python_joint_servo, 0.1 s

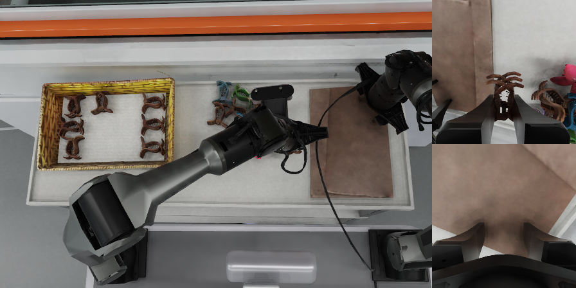R joints 5 103 -57 2 48 67, 310 -270 -60, 4 2 -100, 90 44 5, 51. L joints -59 107 -83 1 50 -59, 226 -81 24, 20 -29 -94, 4 96 -29, 19. Camera 3 0 846, 25 8 -96, -2 -100 -9
right.servo_j([0.087, 1.798, -0.999, 0.032, 0.843, 1.167])
right.gripper.move(0.051)
left.servo_j([-1.025, 1.872, -1.441, 0.017, 0.877, -1.037])
left.gripper.move(0.019)

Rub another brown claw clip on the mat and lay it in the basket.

right.servo_j([0.086, 1.797, -0.984, 0.023, 0.867, 1.155])
right.gripper.move(0.050)
left.servo_j([-0.899, 1.682, -1.228, 0.084, 0.855, -0.945])
left.gripper.move(0.000)
